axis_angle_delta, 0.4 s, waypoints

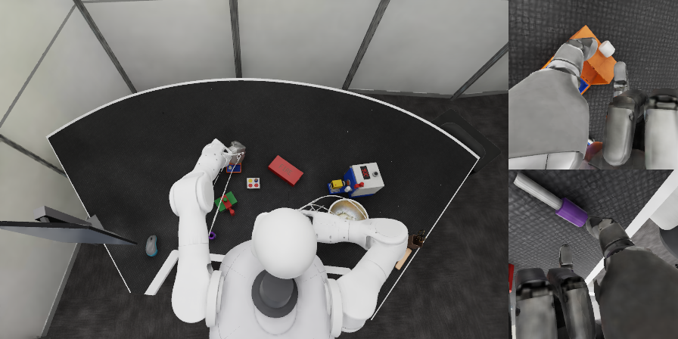R 251 16 59, -4 9 -99, -42 -90 -6, 35, tips -53 -75 197, -50 -118 197, -28 -79 95, -8 -80 88, 11 -86 81. L 640 201 92, 66 26 -70, 26 -96 -11, 30, tips -49 80 191, -48 118 191, -26 85 90, -5 87 85, 13 92 75. Camera 33 53 1293, 40 2 -92, 6 -100 0

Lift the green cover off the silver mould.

right position: 0.0 0.0 0.0; gripper: 3.6; thumb: 0.0 0.0 0.0; index: 0.0 0.1 0.0; middle: 0.0 0.0 0.0
left position: -4.2 3.9 0.7; rotation: -0.42 0.44 0.79 25.5; gripper: 3.2; index: 0.0 0.0 0.0
